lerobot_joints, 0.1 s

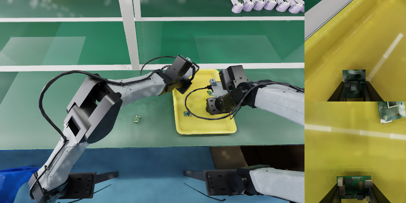R joints 7 87 46 -36 0 0, 282 -276 24, 22 2 -98, 12 -99 1, 31. L joints -48 145 113 -12 1 0, 429 -178 21, 47 -55 -69, -76 -65 1, 22. Camera 57 -5 552, 45 -1 -89, -2 -100 1
{"right_j1.pos": 6.9, "right_j2.pos": 86.9, "right_j3.pos": 45.6, "right_j4.pos": -35.9, "right_j5.pos": 0.5, "right_j6.pos": -0.1, "right_grip.pos": 31, "left_j1.pos": -48.5, "left_j2.pos": 144.6, "left_j3.pos": 112.6, "left_j4.pos": -11.7, "left_j5.pos": 1.0, "left_j6.pos": 0.1, "left_grip.pos": 22}

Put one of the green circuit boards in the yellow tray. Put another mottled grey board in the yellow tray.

{"right_j1.pos": 6.9, "right_j2.pos": 86.9, "right_j3.pos": 45.6, "right_j4.pos": -36.0, "right_j5.pos": 0.5, "right_j6.pos": -0.1, "right_grip.pos": 63, "left_j1.pos": -48.4, "left_j2.pos": 144.6, "left_j3.pos": 113.5, "left_j4.pos": -11.8, "left_j5.pos": 0.2, "left_j6.pos": 0.3, "left_grip.pos": 62}
